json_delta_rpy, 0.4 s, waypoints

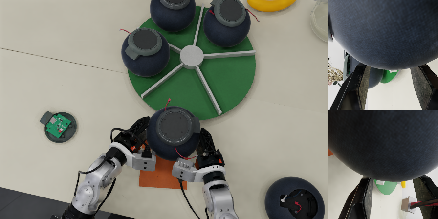R 339 -77 96, 87 35 -35, 36 2 93, 41. L 340 66 96, 85 -39 -36, -39 0 -92, 43. Camera 140 -23 842, 32 7 -95, 21 -98 0

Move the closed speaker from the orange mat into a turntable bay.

{"right": {"position": {"x": 96.2, "y": 12.4, "z": 8.5}, "rotation": {"roll": 2.4, "pitch": 0.5, "yaw": 3.4}, "grip": 0.50}, "left": {"position": {"x": 97.3, "y": -18.1, "z": 8.1}, "rotation": {"roll": -1.9, "pitch": -0.9, "yaw": -3.3}, "grip": 0.52}}
